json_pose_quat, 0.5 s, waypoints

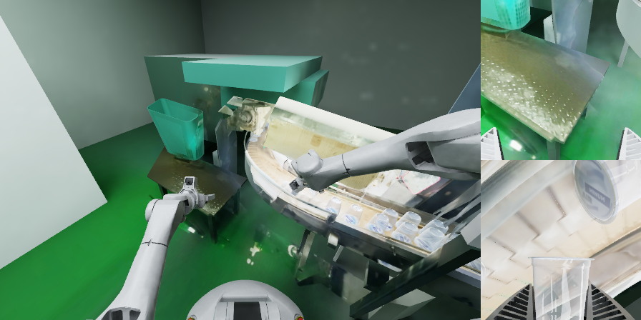R 521 -349 78, 51 -47 -72, 86 35 37, 51. L 525 215 16, 78 -2 -62, -3 -100 0, 119. Base. Camera -115 23 640, 84 0 -54, -1 -100 0
{"right": {"position": [0.521, -0.349, 0.078], "rotation": [0.372, 0.568, 0.734, -0.034], "gripper": 0.051}, "left": {"position": [0.525, 0.215, 0.016], "rotation": [0.007, 0.901, -0.012, 0.434], "gripper": 0.119}, "base": [0.000, 0.000, 0.000]}

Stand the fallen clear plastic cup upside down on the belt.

{"right": {"position": [0.528, -0.355, 0.077], "rotation": [0.429, 0.466, 0.769, -0.087], "gripper": 0.046}, "left": {"position": [0.525, 0.216, 0.016]}, "base": [0.000, 0.000, -0.001]}
